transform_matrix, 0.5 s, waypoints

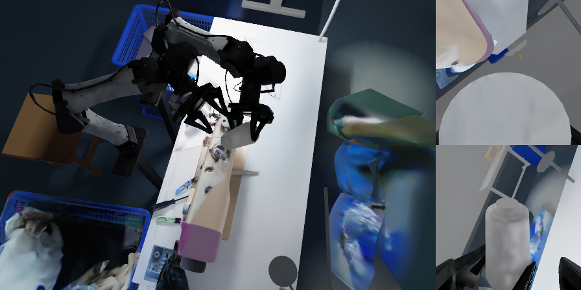R 342 -123 375, 81 -55 -20, -45 -37 -81, 79. L 426 -126 326, 8 -94 -34, 80 -14 58, 63. Camera 422 -440 1064, -8 34 -94, 97 23 0
right matrix: -0.375 -0.451 0.810 0.342 -0.744 -0.374 -0.554 -0.123 0.553 -0.810 -0.195 0.375; gripper: 0.079
left matrix: 0.593 0.801 0.083 0.426 0.323 -0.142 -0.936 -0.126 -0.738 0.582 -0.342 0.326; gripper: 0.063

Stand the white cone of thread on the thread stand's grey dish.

right matrix: -0.353 -0.454 0.818 0.399 -0.761 -0.370 -0.534 -0.163 0.544 -0.811 -0.215 0.361
left matrix: 0.593 0.801 0.085 0.426 0.324 -0.141 -0.936 -0.126 -0.737 0.582 -0.343 0.326; gripper: 0.040
